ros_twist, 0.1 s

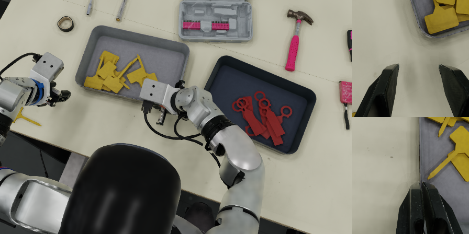R 305 85 37, 5 64 -77, 99 5 11, 3. L 261 311 64, 45 -12 -88, -25 -97 0, 45. Camera 15 -63 925, 29 9 -95, 30 -95 0

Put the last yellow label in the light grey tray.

right_twist: {linear: {x: 0.000, y: 0.000, z: 0.000}, angular: {x: 0.00, y: 0.00, z: 0.00}}
right_gripper: {position: 0.000}
left_twist: {linear: {x: -0.039, y: 0.049, z: 0.000}, angular: {x: 0.00, y: 0.01, z: 0.04}}
left_gripper: {position: 0.046}
